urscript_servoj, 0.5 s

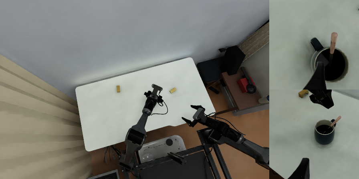R joints 34 39 -21 -2 21 3, 190 -168 342, 67 47 -58, 56 -83 -3, 99. L joints -38 117 -85 0 31 3, 389 -17 231, 36 -35 -87, -67 -74 3, 59. Camera 134 215 1360, 29 -8 -95, -28 -96 0
servoj([0.6007, 0.6879, -0.3626, -0.0390, 0.3672, 0.0461]) # right
rq_move(1) # right
servoj([-0.6615, 2.0435, -1.4803, 0.0020, 0.5432, 0.0493]) # left
rq_move(104) # left

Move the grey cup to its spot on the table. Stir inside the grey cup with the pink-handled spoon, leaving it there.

rq_move(0) # right
servoj([-0.6616, 1.9762, -1.4464, -0.0041, 0.5829, 0.0536]) # left
rq_move(103) # left
